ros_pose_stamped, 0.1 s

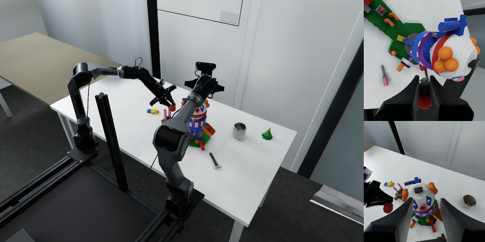R 349 -170 382, 69 43 -58, 48 -87 -9, 41. L 333 0 225, 34 -53 -77, 50 -60 63, 15. Camera -458 -636 948, 63 45 -63, 59 -81 1
right_pose: {position: {x: 0.3487, y: -0.1695, z: 0.3819}, orientation: {x: -0.866, y: -0.199, z: -0.433, w: 0.152}}
right_gripper: {position: 0.0406}
left_pose: {position: {x: 0.3332, y: 0.0004, z: 0.2247}, orientation: {x: 0.890, y: 0.308, z: 0.079, w: 0.328}}
left_gripper: {position: 0.0154}

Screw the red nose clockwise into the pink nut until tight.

right_pose: {position: {x: 0.3421, y: -0.1736, z: 0.3732}, orientation: {x: -0.882, y: -0.144, z: -0.407, w: 0.190}}
right_gripper: {position: 0.0407}
left_pose: {position: {x: 0.3368, y: -0.0198, z: 0.2597}, orientation: {x: 0.850, y: 0.344, z: 0.082, w: 0.391}}
left_gripper: {position: 0.0000}
